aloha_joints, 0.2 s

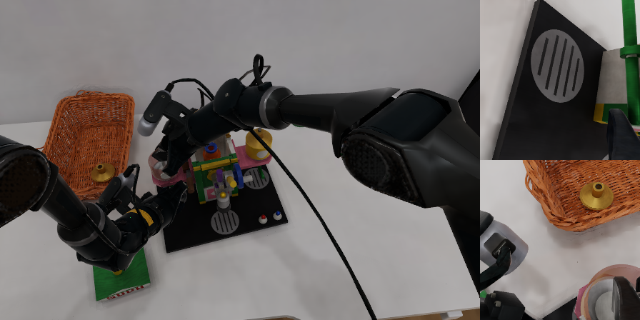R joints 35 137 -103 52 30 -78, 433 102 176, 22 67 -71, 95 -32 0, 6. L joints -31 134 -45 -8 -48 -61, 388 88 75, 70 -33 -64, 30 -67 68, 17. Camera 8 -5 695, 60 -7 -80, -11 -99 0
[-0.539, 2.333, -0.789, -0.147, -0.842, -1.057, 0.17, 0.603, 2.396, -1.793, 0.916, 0.529, -1.368, 0.06]

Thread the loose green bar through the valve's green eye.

[-0.555, 2.263, -0.688, -0.155, -0.881, -1.058, 0.17, 0.603, 2.396, -1.793, 0.916, 0.529, -1.368, 0.00]
